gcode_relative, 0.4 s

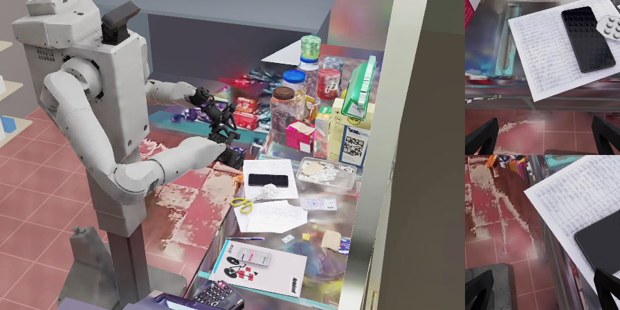R 473 153 92, 9 63 -77, 99 -17 -2, 89. L 420 279 146, 68 5 -73, 7 -100 0, 82. Base. Head 0 36. Camera 1106 -1414 1284, -31 77 -56, 93 37 0

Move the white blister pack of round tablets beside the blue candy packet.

T2 G91 G1 X0.0 Y0.0 Z0.0 A0.0 B0.0 C0.0 S81.9
M100 (base) 20.0 -3.8 0.0
